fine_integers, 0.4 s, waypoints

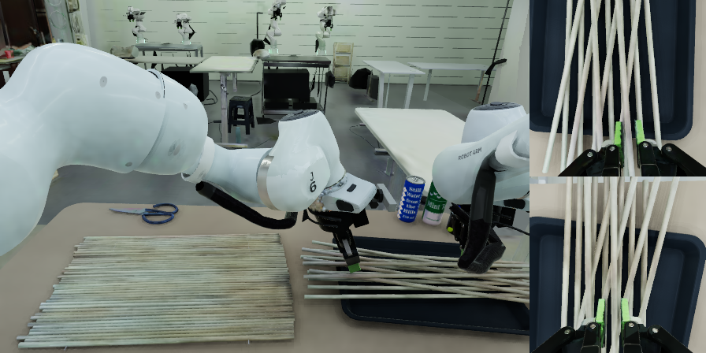R 471 -461 79, 0 -17 -99, -100 -3 0, 17. L 460 -204 80, 1 -38 -92, -100 -3 0, 17. Camera -89 -15 554, 89 0 -45, 1 -100 2
47082,-46052,7861,21670,-20982,1810,1651,45997,-20434,7958,20358,-19760,4020,1697

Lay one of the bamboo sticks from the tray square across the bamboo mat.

47069,-46113,5298,21653,-21002,1883,1658,46065,-20373,5346,20381,-19749,4039,1695
